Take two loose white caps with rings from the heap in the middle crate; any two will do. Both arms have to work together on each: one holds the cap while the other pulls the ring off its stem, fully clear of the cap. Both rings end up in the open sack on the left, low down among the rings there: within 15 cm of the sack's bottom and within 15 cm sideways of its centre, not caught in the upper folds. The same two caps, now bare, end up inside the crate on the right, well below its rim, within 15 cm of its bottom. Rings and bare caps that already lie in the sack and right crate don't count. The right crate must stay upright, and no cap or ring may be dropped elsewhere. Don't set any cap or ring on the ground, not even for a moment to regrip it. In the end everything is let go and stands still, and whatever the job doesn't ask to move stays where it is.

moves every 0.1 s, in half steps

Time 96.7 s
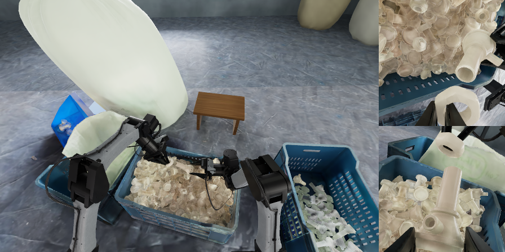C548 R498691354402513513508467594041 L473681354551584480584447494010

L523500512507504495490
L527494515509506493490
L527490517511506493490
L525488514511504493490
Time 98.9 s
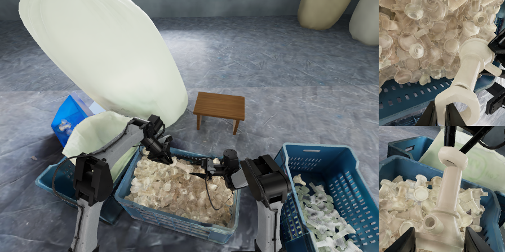C548 R498691354402513513508467594041 L477684355552584481584446491010

L506488503
L504488502
L504488504
L504488502
L504488502
L504488502
L504488502
L504488502
L504488502
L505488507504502496490
L509488509507502495490
L509490509507502495490
L509494507504502496490
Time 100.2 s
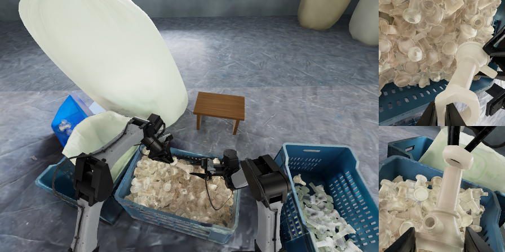C548 R498691354402513513508467594041 L477683356552583483583446489010

L508494505
L506494505
L504498502
hold
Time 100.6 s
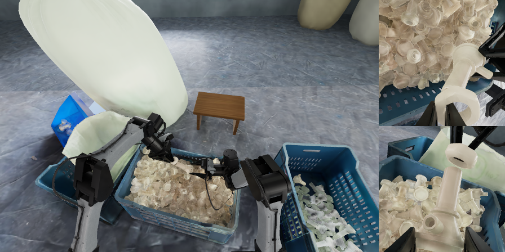C548 R498691354402513513508467594041 L478682357553583484583445488010

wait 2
L504506498
L504510498
L506514497496502500490
L505518494
L503518494
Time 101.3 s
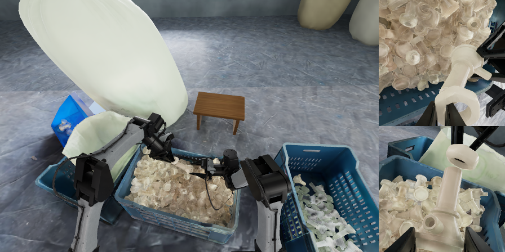C548 R498691354402513513508467594041 L479682357553583484582445487010

L502516496
L500516496
L500514496
L500514496
L500514496
L500514496
L500512496
L500514496
L500514496
L500512496
L500514496
L500512496
L503518494494500501490
L503524490492500501490
L503526490492500503490
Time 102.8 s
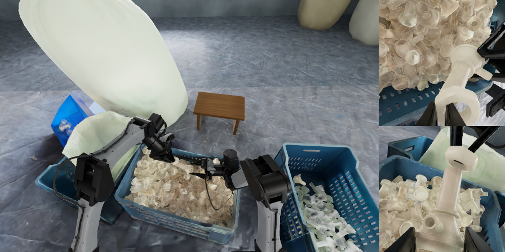C548 R498691354402513513508467594041 L479682357553583483582445487010

L503526492492500503490
L501524492492500503490
L499522494492500501490
L497518494494500501490
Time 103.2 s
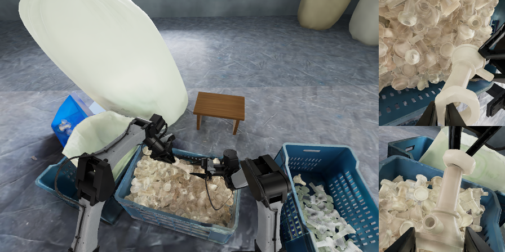C548 R498691354402513512508467594041 L479683356553583482582445487010

L497518494494500501490
L497518494494500501490
L499518494494500501490
L499518494494500501490
L499518494494500501490
L499516494494500501490
L499518494494500501490
L497516494494500501490
L497516494494500501490
L499514494
L497514494
L499514494
L498514496
L498514496
L498514496
L498514496
L498514496
L498514496
L498514496
L494518495495498506490
L490522497497498508490
L488524497497498510491
L488524497495498510491
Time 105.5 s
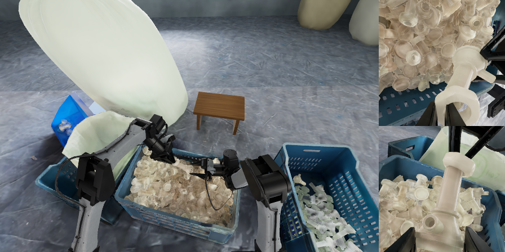C548 R498691354402513513508467594041 L479684357552583483583445487010

L488520497495498508491
L490516497497498508491
L490516497497498508491
L490516497497498508491
L490516497497498508491
L490514497497498506491
L492514497497498506491
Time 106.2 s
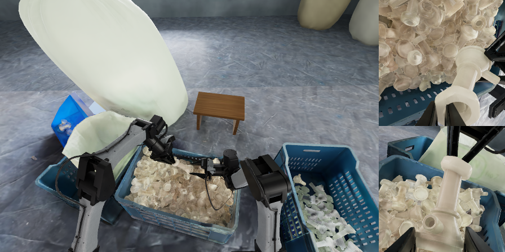C548 R498691354402513513508467594041 L479685357552584482583446487010

L492512497497498506491
L492510499497498506491
L492510499497498506491
L492510499497498506491
L492510499497498506491
L492510499497498506491
L492508499497498506491
L494508497
L494508497
L494506497
L494506497
L494508497
L494506497
L494506497
L494506497
L494506497
L494506497
L494506497498500504514
L494506497498500504509
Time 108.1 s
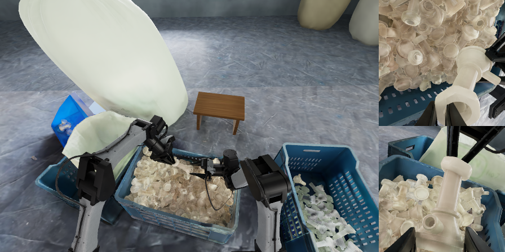C548 R498692354402513512508468594041 L479686356551584482584447488015

L494506497498500504507
hold
L506488501
L508484503503500492500
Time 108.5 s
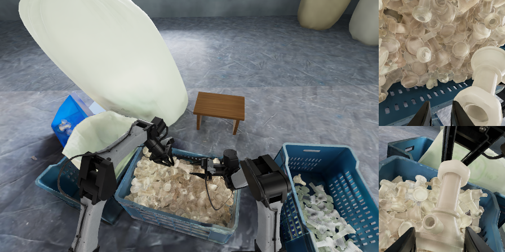C548 R498691354402512512508466594041 L477689356547586481586450489019

L508484503503500492500
L508484503503500492500
L508484503503500492500
L508484503503500492500
L508484503503500494500
L508484503503500494500
L508486503503500494500
L506486503503500494500
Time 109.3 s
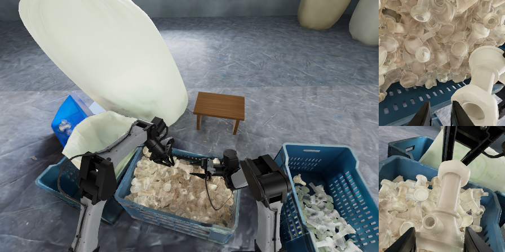C548 R498691354402512512508467594041 L477689356548586480586450489019

L506486503503500494500
L506486503505500494500
L506488503
L506488503
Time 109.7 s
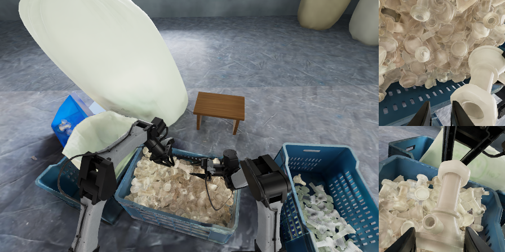C548 R498692354402513512508468594041 L477689356548585480586449489019

L506484505
L506484503
L504484502
L497478506507506495500
L489472507509510495500
L485462509517518492500
L479456510521524492500
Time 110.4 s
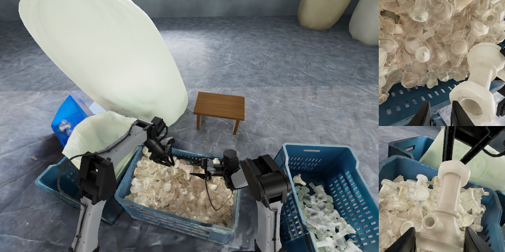C548 R498692354402513512508468594041 L477688356548585480585449485019

L483458506527532491500
L493456505533540489500
L504456502537546488500
L510454501542548486500
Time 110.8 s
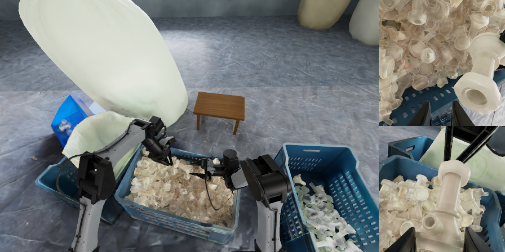C548 R498691354402513512508467594040 L475687356548585480578448465019

L512450501544550486500
L512450501546550486500
L516456500546552486500
L516460498545552488500
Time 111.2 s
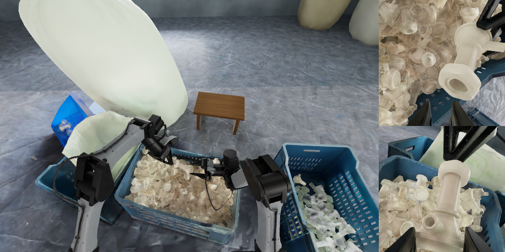C548 R498691354402513512508467594040 L476684355549585482565451442019

L516464500545552488500
L516464500545552488500
L514468501545552488540
L512470503547552489540
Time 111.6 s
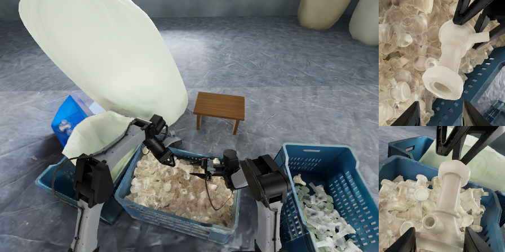C548 R498691354402513512508467594040 L478683354549585484546458422047

L510476503548552487525
L510478505548552487500
L511478507548552487500
L513478509548552487500
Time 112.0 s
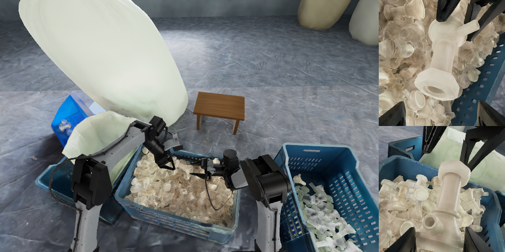C548 R498691354402513512508467594040 L478684354550585485528468409061

L513478507548550487500
L513476507546548486500
L515480508541542488500
L521484508537538488500
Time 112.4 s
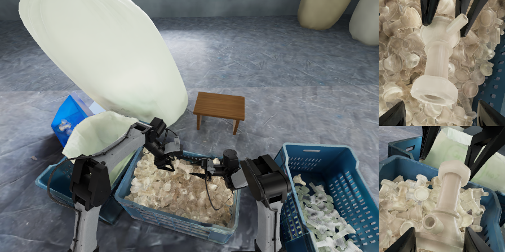C548 R498691354402513512508467594040 L479686354551585488504483402061

L524490506531530489500
L524492504527524491500
L522490504523518492500
L520490506521514492500
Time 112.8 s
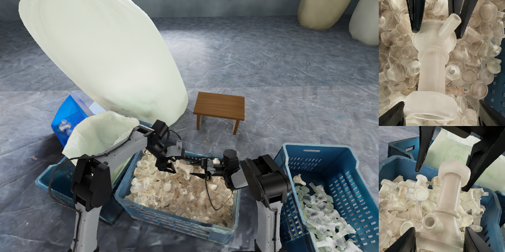C548 R498691354402513512508467594040 L482689353552585488494490401061

L519486508519512492500
L517486508517510494500
L519486508517510494500
L516486506515508493500
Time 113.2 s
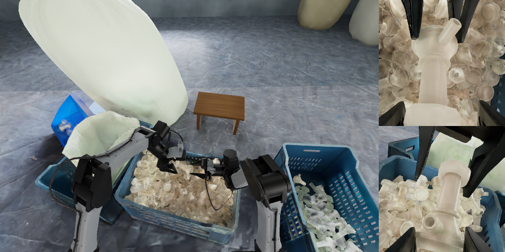C548 R498691354402513512508467594040 L483690353553584490490494401061

L512486505513508495500
L508484505511506495500
L507480507511504495500
L508482505511504495500
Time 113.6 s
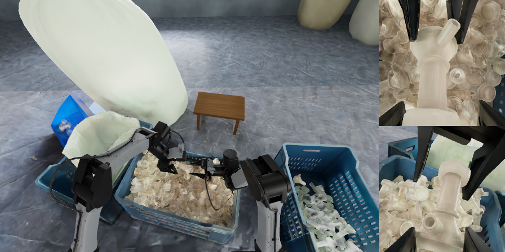C548 R498691354402513512508467594040 L483691353553584490489495401061

L508480505509504495500
L508480505508504497500
L508480505508504497500
L508478505508504497500
L508478505508504497500
L508478505508504497500
L508478505508502497500
L508478505508502497500
L509472509511502495493
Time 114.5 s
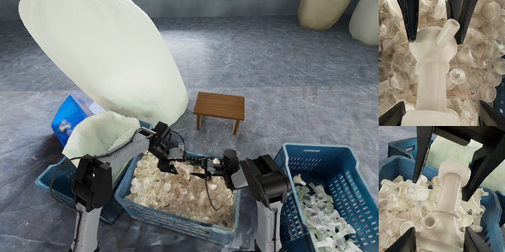C548 R498691354402513512508467594040 L484691353553584490488495401060

L511462515513502493493
L511464515513502493495
L511464515513502493500
L509470511511502495500
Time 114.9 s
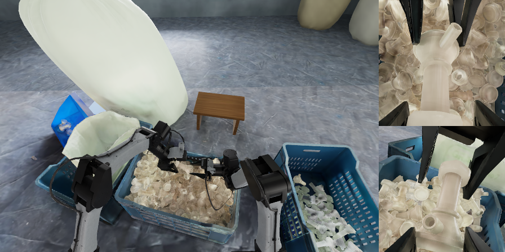C548 R498691354402513512508467594040 L484690354554584491488497401055

L507470511511502495500
L507470511511502495500
L507472509511502495500
L507472509511502495500
L507472509511502495500
L507472509511502495500
L507472509511502495500
L507474509511502495500
L505478507508502497500
L503486506
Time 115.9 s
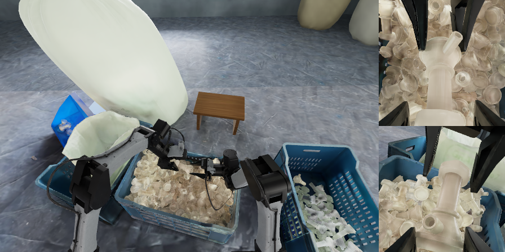C548 R498691354402513512508467594040 L485687355555583493487501401055

L502494504
hold
hold
hold
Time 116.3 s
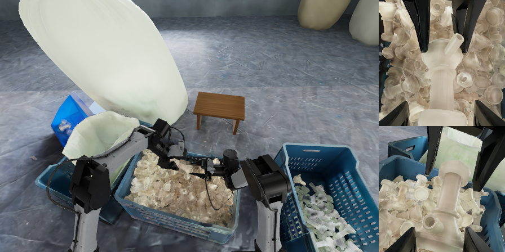C548 R498691354402513512508467594040 L485686355555583494487501401055

L500500500500500500460
L500500500500500500460
L500500500500500500464
L500500500500500500467
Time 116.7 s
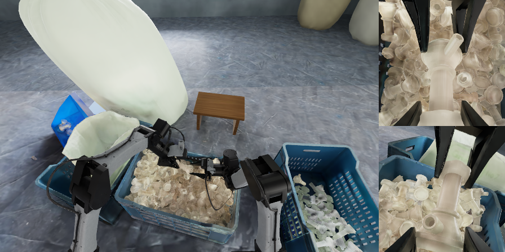C548 R498691354402513512508467594040 L485686355555583494487501401033

L500500502500500500467
L500500502500500500467
L506502499
L510506497
L514508497
L512506499
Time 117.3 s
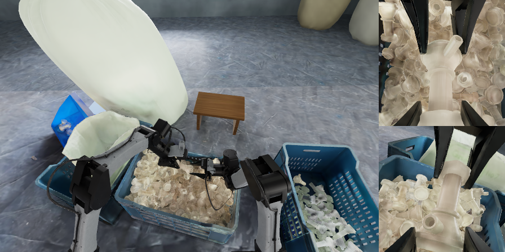C548 R498691354402513512508468594040 L485686355555583494486502401033

L510506499
L510504499
L510504499
L510504499
L510504499
L510504499
L510504499
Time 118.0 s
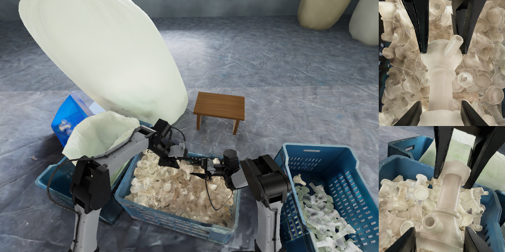C548 R498691354402513513508468594040 L485686355554584495487502401033

L510504499
L508504499
L508504497
L508504497
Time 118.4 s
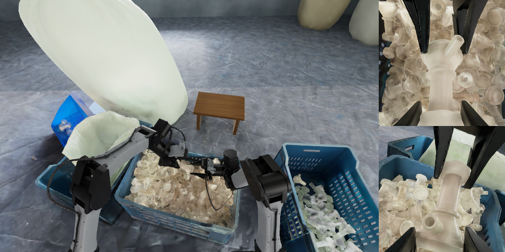C548 R498691354402513513508468594040 L486686355554584495488502401033

L508504497
L508504497
L508504497
L506504497
L506504497
L506504497
L506504497
L512506497
L517508496
L517508496
L517508496
L515508495
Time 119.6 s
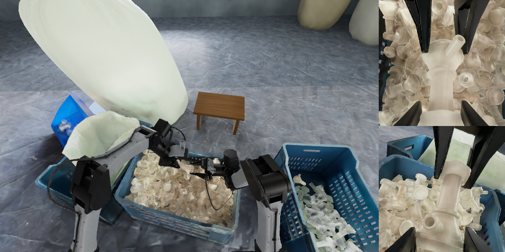C548 R499692354402513513508468594040 L486686355554584495488502401033

L515508495
L517508496
L517508496
L515508495
L515508493
L517508494
L517508494
L515508495
L515508495
L515508493
L521510492
L527512491
L531514489
L529514489
L529512491498504496490
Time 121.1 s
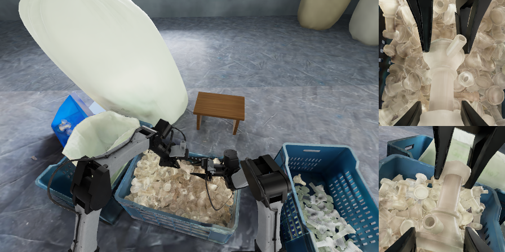C548 R499692354402513513508468594040 L486687355553585496490502401033

L529512491499504494490
R498496500 L529510491499506494490
R498496500 L529512489499506494490
R498496500 L529510489499506494490
R498496500 L529510489499506494490
R498496500 L529510489499506492490
R498496500 L529510489499506492490
R498496500 L529510489499506492490
R498496500 L529510489499508492490
R498496500 L529510489499508492490
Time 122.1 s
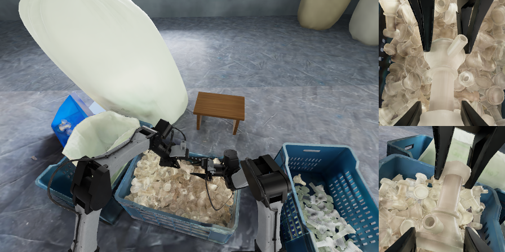C548 R499692354402513513509468594040 L486687355552585497490502400033

R498496500 L529510489499508492490
R498496500 L521506492499508492490
R498496500 L513500493499508492490
R502500500 L496488496499508492490
R504504500 L480478498499506492490
R508508501 L466468501497506492490
R512514499 L456462502497504494490
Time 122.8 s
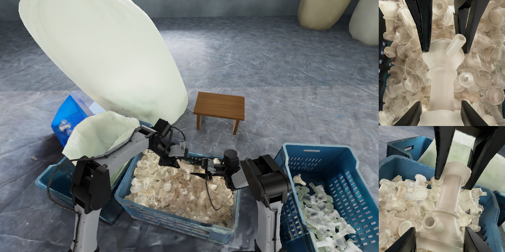C548 R499691354402512513508466594040 L486686355555584495487502401033

R514520499 L452460501
R518528502494502497490 L447464503
R520536502490502497490 L445466505
R522540502486502497490 L445468507
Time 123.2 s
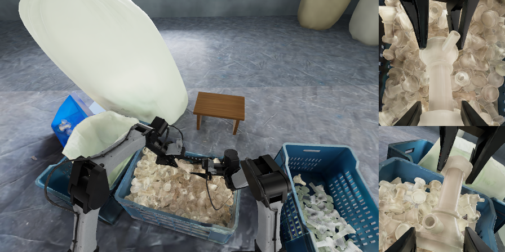C548 R498689353401510511507462592040 L483683355556582492485501401033

R522542502486504497490 L447470507
R522544504484504496490 L449472507
R522542506484506494490 L458476502
R525544506484508494490 L458476500
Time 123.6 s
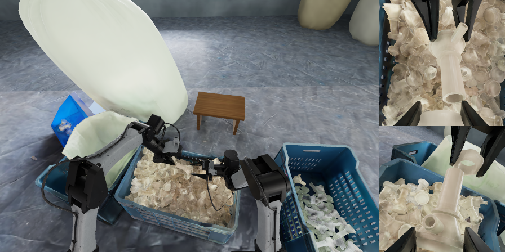C548 R498690352401509509505461592040 L481681356557582494486502401033

R527546509484508494490 L458474500
R527546509482508494490 L458476500
R525546508482508494490 L462478500
R523544508482508494490 L466480499
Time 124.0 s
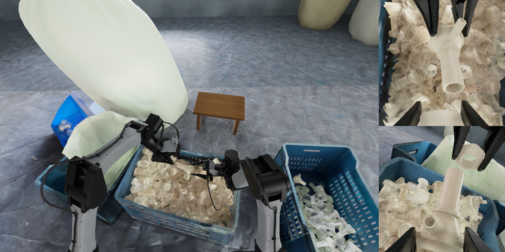C548 R499690352401509509504460592040 L479680357557582494486503401033

R523542508482508494490 L468482497
R523542508480510494490 L468482499
R523542508480510494490 L468484499
R521542508480510494490 L470484499
R521542508480510494490 L470484499
R521542508480510494490 L470482499
R521542508480510494490 L468482499
R521542508480510494490 L470484499
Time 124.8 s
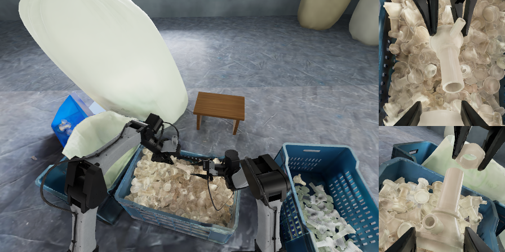C548 R499690352401509509504460591040 L479680357556582494485503401033

R521542508480510494490 L470484499
R519540508482508494490 L470484499
R514530505486506497490 L470484499
R506518501492504497490 L470484499
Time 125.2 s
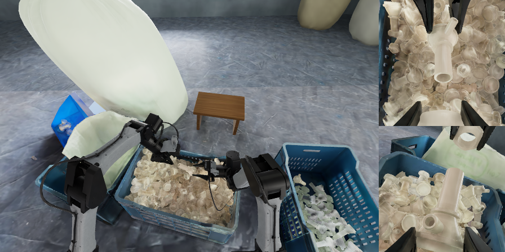C548 R501695353401511511506466594040 L478679357556582494486502401033

R502510500 L472484499
R502506500 L482488498
R502506500 L492496497
R502506500 L498502496
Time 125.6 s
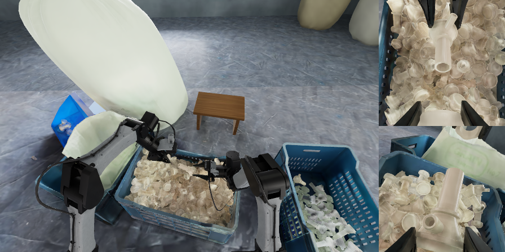C548 R501695353401512511506466594040 L475677357556583495487502401033

R502506500 L498504498
R502506500 L498504498
R502506500
R502506500
R502506500
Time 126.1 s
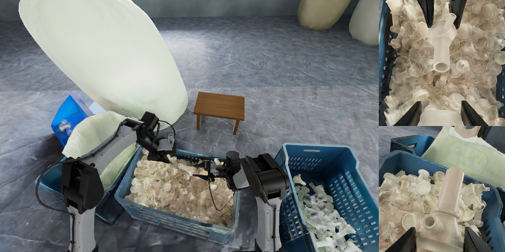C548 R502695353401512511507466594040 L475677357556583494487502401033

R502504500
hold
hold
hold
R520498500494506499490 L485502507500496502490
